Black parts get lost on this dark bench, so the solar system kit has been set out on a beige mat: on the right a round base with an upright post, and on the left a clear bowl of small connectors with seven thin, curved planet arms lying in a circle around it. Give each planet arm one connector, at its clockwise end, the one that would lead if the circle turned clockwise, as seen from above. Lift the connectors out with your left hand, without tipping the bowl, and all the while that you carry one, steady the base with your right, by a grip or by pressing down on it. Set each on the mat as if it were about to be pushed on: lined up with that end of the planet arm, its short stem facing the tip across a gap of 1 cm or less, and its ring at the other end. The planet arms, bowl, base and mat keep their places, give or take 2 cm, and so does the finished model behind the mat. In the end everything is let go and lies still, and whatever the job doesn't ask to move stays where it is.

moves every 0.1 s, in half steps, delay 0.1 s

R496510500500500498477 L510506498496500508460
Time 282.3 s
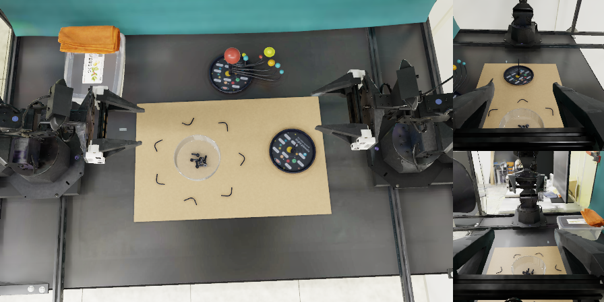C573 R542684329400492498498503600063 L459694325599513501502497400064

R492520500500500494477 L520510497491500516460
R488542501500500490486 L538520496480498531466
R484562501501500484500 L552524495474496541485
R482584503503502478500 L560536493470492549495
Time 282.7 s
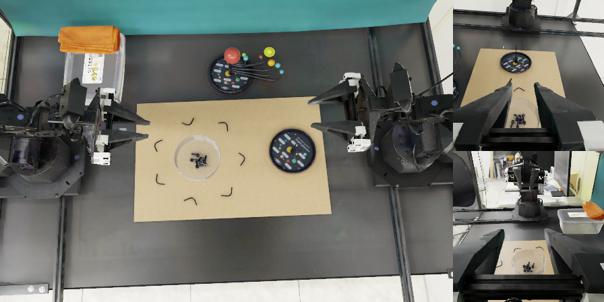C573 R541689329400497498498503600041 L463699325596527501503490401020

R484596505503502476500 L560540493469488553500
R490602504503502474500 L554544495473484555500
R494606504503500474500 L550544494477484555500
R502604504501500474500 L546546496479480553500
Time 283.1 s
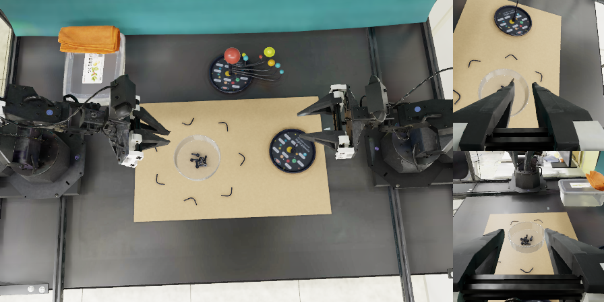C573 R538707329401513499499502600041 L472710323581559500518475405018

R508602504501500474500 L542546498479478553500
R518602507503502472500 L536546500483474553500
R522598507503502474500 L532546500485472553500
R528594505503502474500 L526546499489470554500
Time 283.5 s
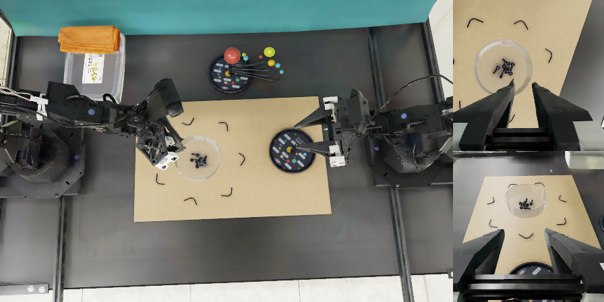C573 R540726329405530498499501600041 L478721323555584502542474413018

R534590506501502474500 L522544499491470552500
R536578504501500478500 L516540503496468550500
R536568502501500480500 L514538503500468548500
R526546503501500486500 L510524502502476536500
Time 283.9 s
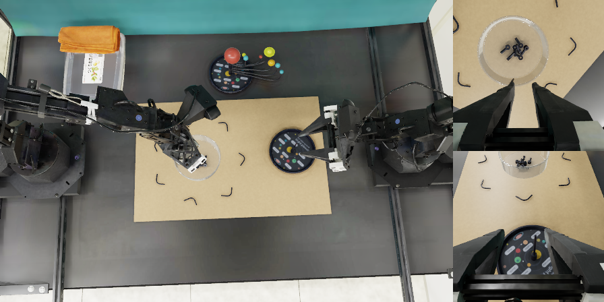C573 R545742330411545499499501600041 L480733323522597505565489425018

R520532505502500490500 L508512500503482524500
R512516505 L508494500502490510500
R508504504 L508486500
R504500504 L508482502
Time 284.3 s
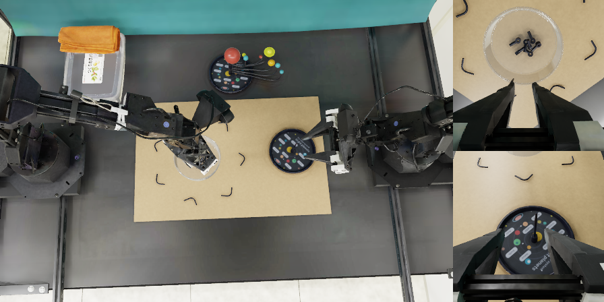C573 R548748330414551499499500600041 L480738324505600508573502432018

R504498504 L510480500
R504498504 L510480500500500494500
R504498504 L508480500
R502498504 L506484500
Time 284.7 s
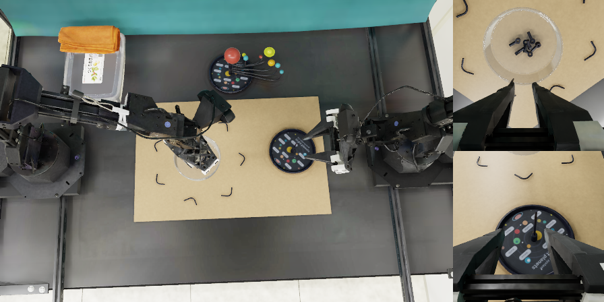C573 R549748330414551499499500600041 L481737324505600508573502432018

L504484500
L504486500
L502490500
L500494500
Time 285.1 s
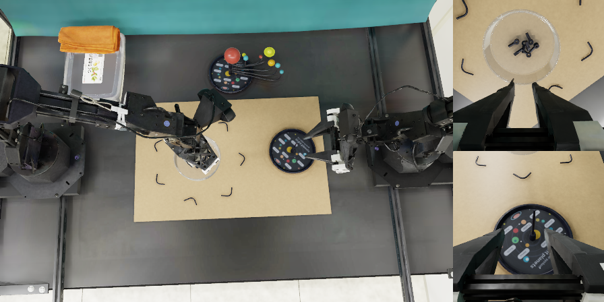C573 R549748330414551499499500600041 L481736324506599508573501432018

hold
hold
hold
hold
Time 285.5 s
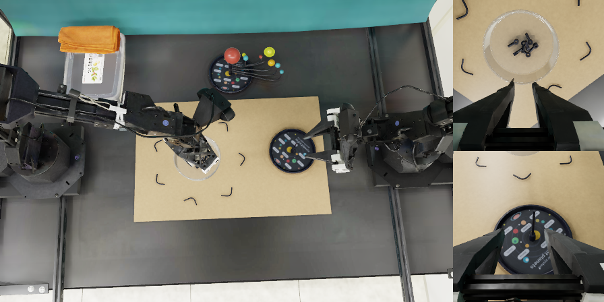C573 R549748330414550499499500600041 L481735324507599508573501432018

R498502500 L502502504500490500500
R496502500 L502502506498482500500
R494506500 L507506512498460502500
R490506500 L509510516498442502500
R484506499 L511524523496424504500
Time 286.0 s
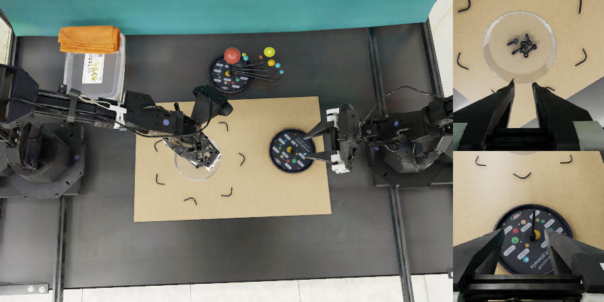C573 R549749330414551499499500600041 L482735324507599508583499445018

R478506501 L509534528496414506500
R476504501 L507540526494406506500
R476504501 L505544522494404504500
R476506501498502502500 L503546516492404504500
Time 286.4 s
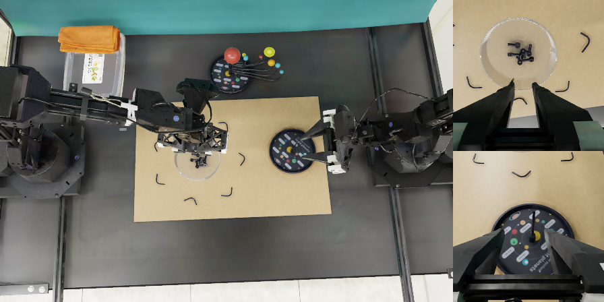C573 R547751330414551500499500600041 L484738327502600508600498496018

R476508501 L503546516494404502500
R476506501 L501546512494404502500
R478508501 L498548510494404502500
R478506501 L496550508492406502500
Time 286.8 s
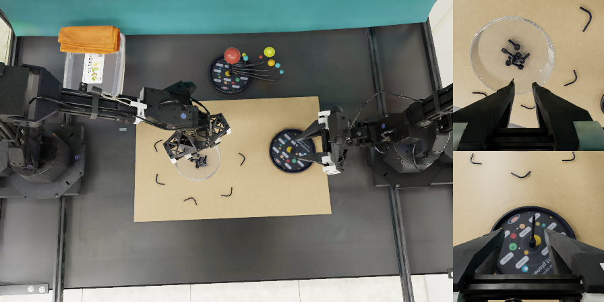C573 R544753330414552500500500600041 L485743328501600504584497554018

R480506501 L490554506492406504500
R484504501 L486554505494414504500
R486502501 L484550505496424504500
R488500501 L484542503496446506500
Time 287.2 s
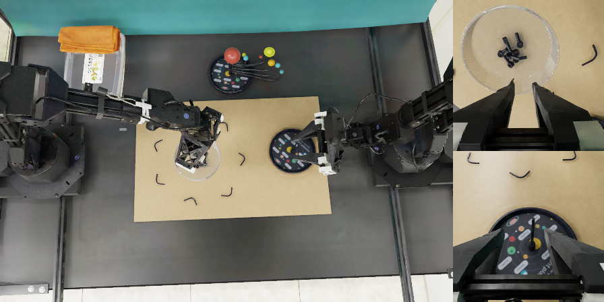C573 R542754331414552500500500600040 L486748328503600501542498591018

R490498500 L484536503496464506500
R492496500 L484530505498480508500
R492494500 L484526505498490508500
R492494500 L484524505498496508500
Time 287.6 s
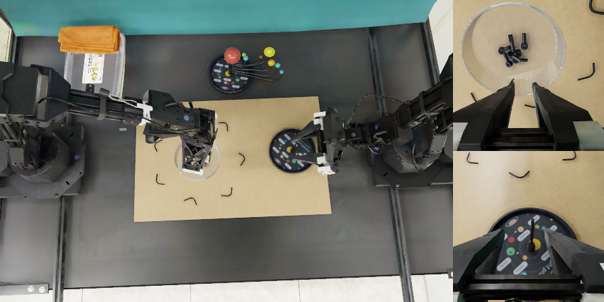C573 R542755331414551500500500600040 L486751328504600501523499597018

R492496500 L482522505500496508500
R494496500 L482522505500496508500
R496498500 L482522505498498508500
L488516505498498506500
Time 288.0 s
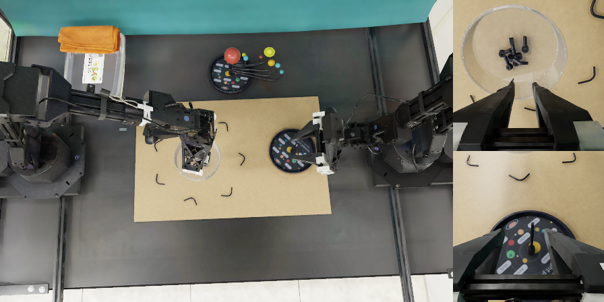C573 R541754331414551500500500600040 L485752328502600501522499598018

L492510504
L496506502
hold
hold
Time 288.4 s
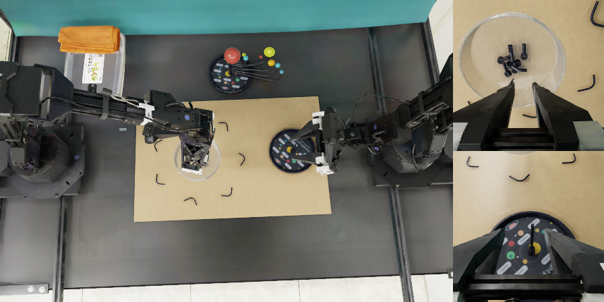C573 R541754331414551500500500600040 L484753329501600500521500598018

hold
hold
R500500500500502500460 L482506503500500500492
R500498500500502500460 L466514508500500498492
R500500498500500500474 L465518510
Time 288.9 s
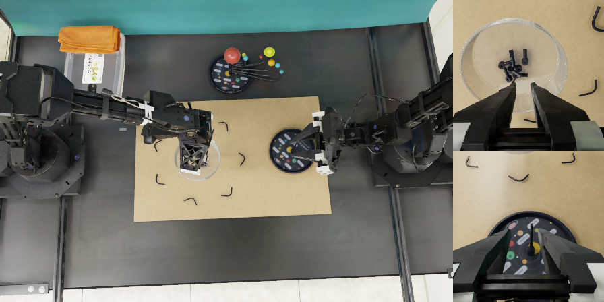C573 R541754331414551501501500600016 L482755329499600500521500598012

R500500496500498500494 L473514511
L488516505
L498516502
L502514500
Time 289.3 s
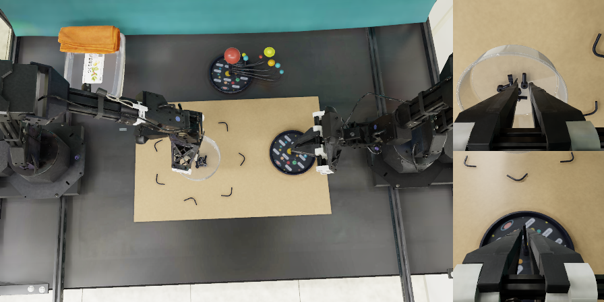C573 R541754331414551501501500600001 L478760330500600500521500598010

R498500498 L502514498
L500510498
L500506500
hold
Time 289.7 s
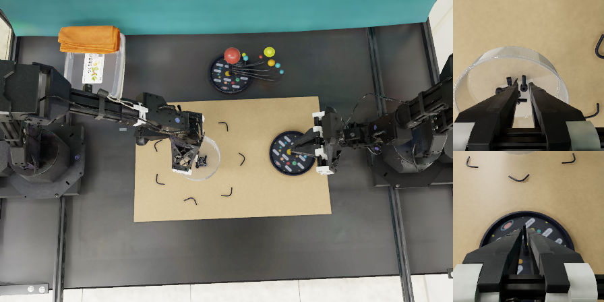C573 R541754331414551500500500600001 L478761331501600500521500598010

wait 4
L500508500
L502516498
L502516498
L500516498
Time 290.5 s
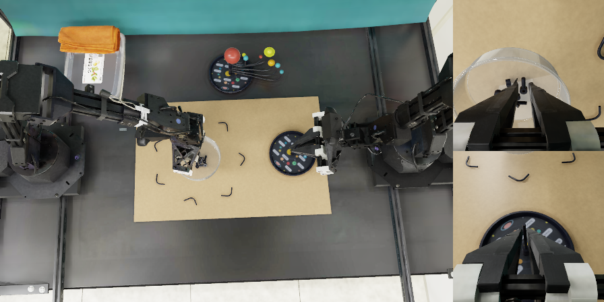C573 R541754331414551500501501600001 L478764331501600500521500598010

L498514498
L500510498
L498510498
L500512500
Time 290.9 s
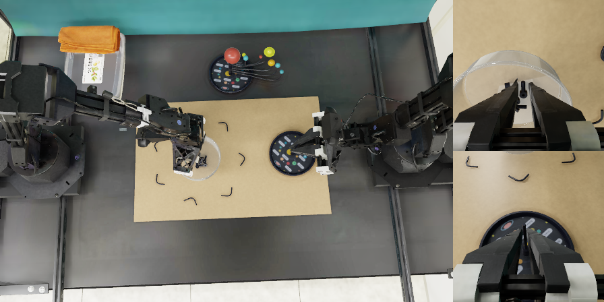C573 R541754331414551500501501600001 L478765331501600500521500598010

L498512498
L496512498
L496512498
L496510498
L498512498
L496512498
L496510498
L496510498
L496512498
L496510498
L496510498
L496512498
L496512498
L496510498
L498510500
L498510498
L496512498
L496512498
L496504498
L496492498
L492494500
L490496500
L494494500
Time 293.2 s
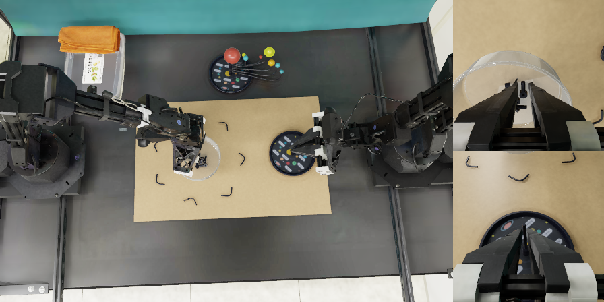C573 R541754331414551500501501600001 L478765331501600500521500598010

L494496500
L496496500
L496494500
L496496500
L498494500
L500496500
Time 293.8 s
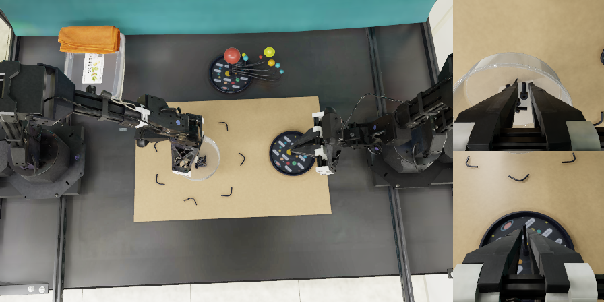C573 R541754331414551500501501600001 L477765330501600500521500598010

L502496500
L502496500
L502496500
L504496500
hold
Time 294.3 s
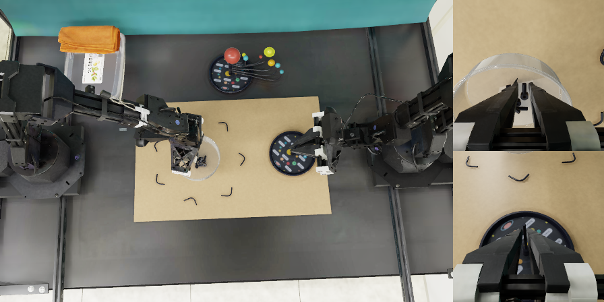C573 R541754331414551500501501600001 L477764330501600500521500598010

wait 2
L502500500500500500495
L502500500500500500495
L504498500500500498495
hold
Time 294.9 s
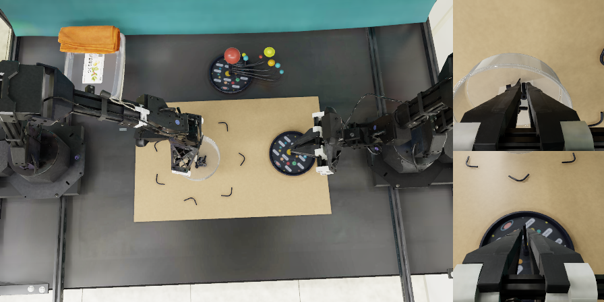C573 R541754331414551500501501600001 L477764330501600500521500598003

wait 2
L502486500500500500504
L502472500
L515450511500520498500
L533434520500538498500
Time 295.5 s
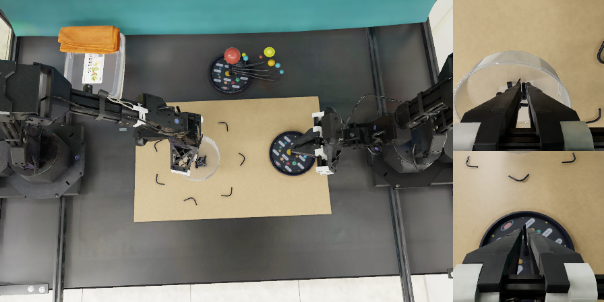C573 R541754331414551500501501600001 L477762330500600500523500597003

L554442537500566498500
L572456550500582498500
L581488556502592500500
L583514556502592502500
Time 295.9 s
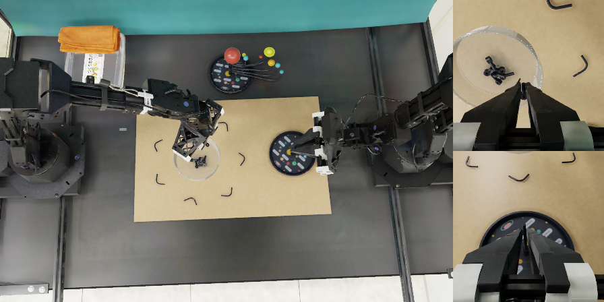C573 R541754331414551500501501600001 L487752337502600499562499578003

L576538548502594502500
L566556541502594500500
L543558526502578500500
L525550515502562500500
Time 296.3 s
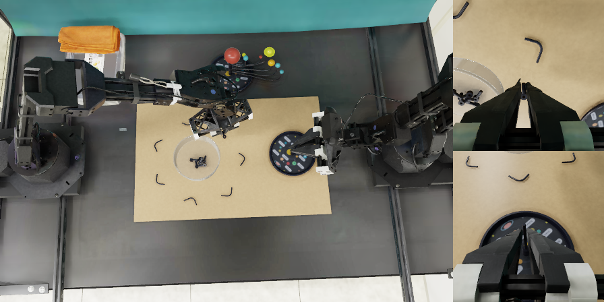C573 R541754331414551500501501600001 L499757344501600499595499530003

L514530507502534500500
L508514504502514500500
L506506502
L506504502
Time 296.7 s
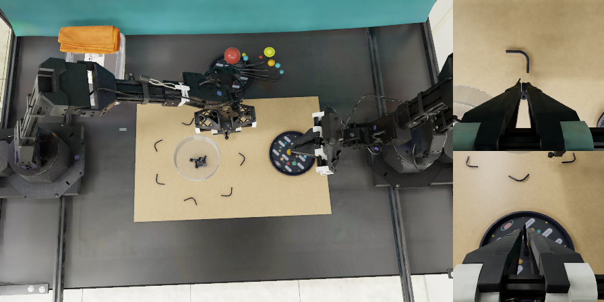C573 R541754331414551500501501600001 L501762345500600499599500510003

L504506502
L504504504
L502504502
hold
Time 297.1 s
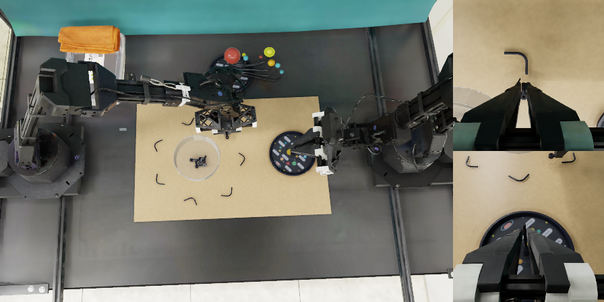C573 R541754331414551500501501600001 L501762346500600500600500509003

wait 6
L502506500498498500500
L504512500
L504514500
L502512500
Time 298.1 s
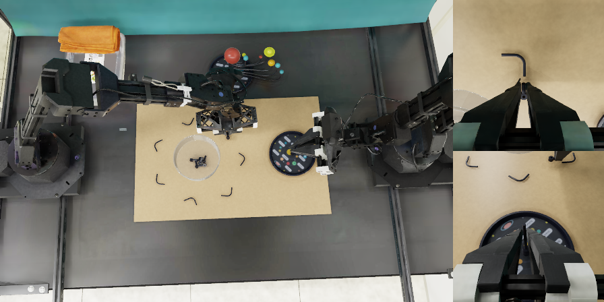C573 R541754331414551500501501600001 L501764346500600500600500509003

L502506502
hold
hold
hold
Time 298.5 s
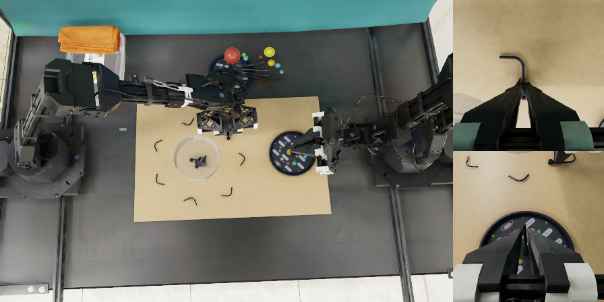C573 R541754331414551500501501600001 L502765346501600499600499510003

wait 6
L500500500500498500515
L500500500500498500515
L500500500500498500511
hold
hold
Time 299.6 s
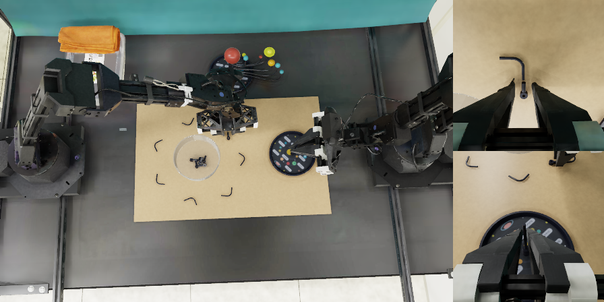C573 R541754331414551500501501600001 L502765346501600499599499510017

hold
hold
L500490500
L500480500
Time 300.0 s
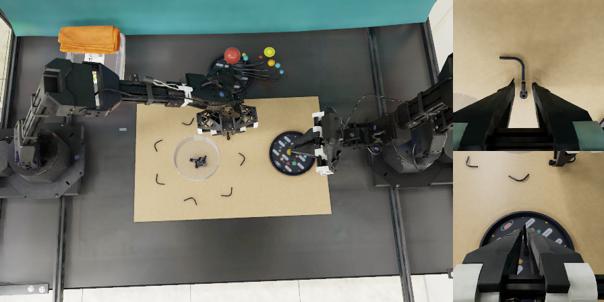C573 R541754331414551500501501600001 L502765346501600499599499511017

L494460496500520500500
L490438492500540498500
L475428477500572496500
L462432462500594494500
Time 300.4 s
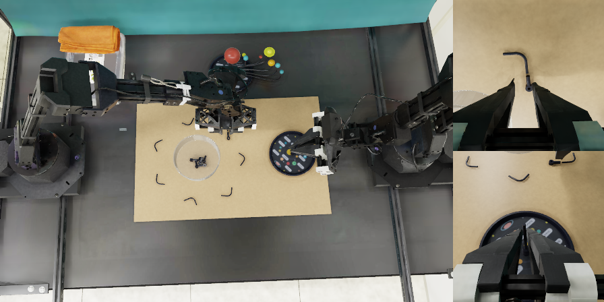C573 R541754331414551500501501600001 L500760346499600499600500494017

L445452447500606496500
L437466439502612498500
L433480437502612498500
L433488439502612496500
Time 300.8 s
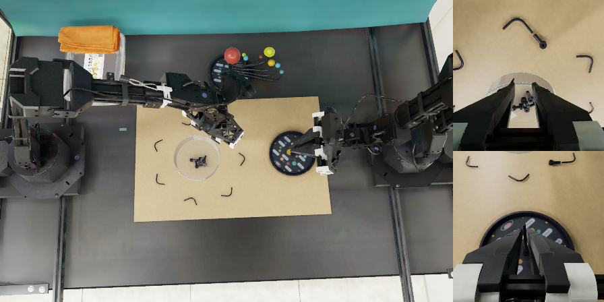C573 R541754331414551500501501600001 L492753339500600499576499435017

L435498443502610496500
L439504447502610498500
L452504458502590498500
L464502466500570498500
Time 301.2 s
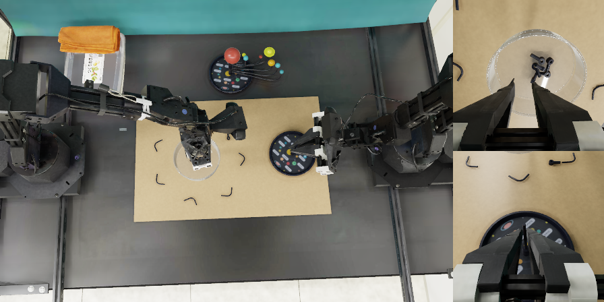C573 R541754331414551500501501600001 L482753330501600499517499402017

L477500481500538500500
L487500487500516500500
L491500490
L490498492
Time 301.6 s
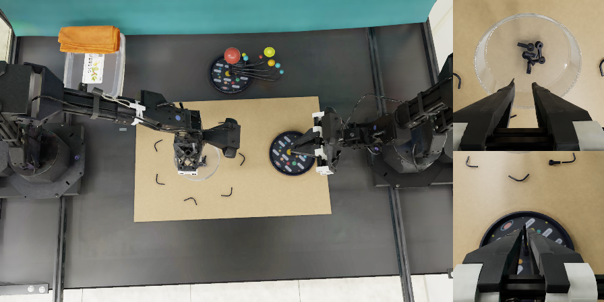C573 R541754331414551500501501600001 L479754328501600499496499400017

L492498492
L492498492
L494498494
L496500496
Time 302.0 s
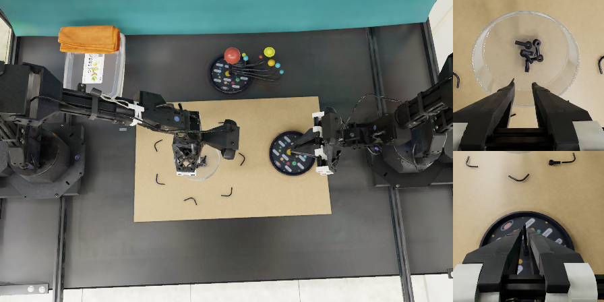C573 R541754331414551500501501600001 L478753327501600499495499400017

hold
hold
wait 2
L498508500
L496516498
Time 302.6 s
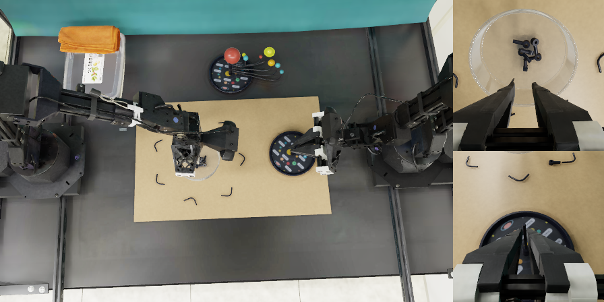C573 R541754331414551500501501600001 L478754327501600499494499400017

L496524498
L496530498
L496538498
L494546500
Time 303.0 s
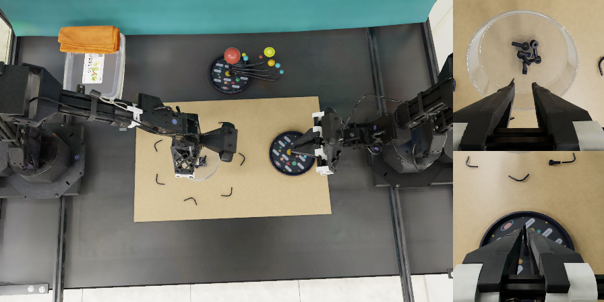C573 R541754331414551500501501600001 L478756326503600499494499400017

L496542502
L498536502
L496532502
L496528500
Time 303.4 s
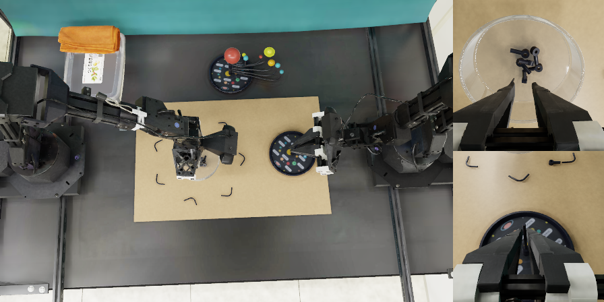C573 R541754331414551500501501600001 L478760326503600499494499400017

L496526500
L496522502
L496518502
L496514502
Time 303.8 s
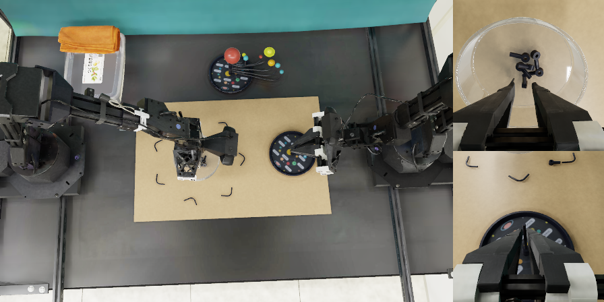C573 R541754331414551500501501600001 L479762326503600499494499400017

L496514500
L496514500
L496514500
L498508502
L498506500
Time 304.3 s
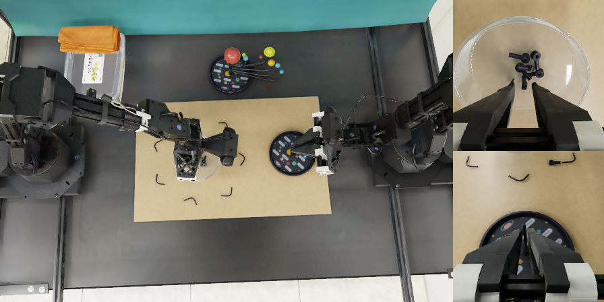C573 R541754331414551500501501600001 L478764326502600499494499400017

hold
hold
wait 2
L502498502500498500494
L500500502500498500494
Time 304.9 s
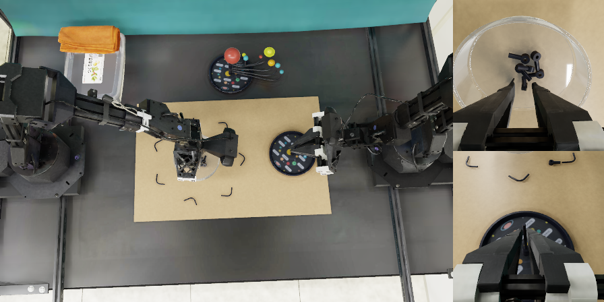C573 R541754331414551500501501600001 L478764326501600499494499400016

L502498500500500500491
L500500500500500500493
L500500500500498500495
hold
